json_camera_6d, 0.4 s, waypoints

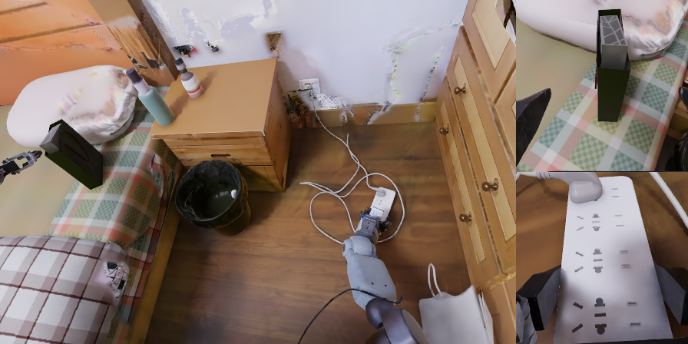R 490 168 1180, 55 -30 78, 83 30 -47, 71. L -640 -34 796, -14 -34 93, 91 -41 -1, 101. Camera 1186, -26 -53 -81
{"right": {"position": [0.490, 0.168, 1.180], "rotation": [0.097, -0.906, -0.412, 0.830, 0.302, -0.468], "gripper": 0.071}, "left": {"position": [-0.640, -0.034, 0.796], "rotation": [-0.389, -0.845, -0.368, 0.911, -0.413, -0.013], "gripper": 0.101}}

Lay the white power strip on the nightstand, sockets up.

{"right": {"position": [0.487, 0.162, 1.172], "rotation": [0.100, -0.906, -0.411, 0.830, 0.304, -0.468], "gripper": 0.031}, "left": {"position": [-0.639, -0.034, 0.796], "rotation": [-0.388, -0.845, -0.369, 0.911, -0.411, -0.015], "gripper": 0.101}}
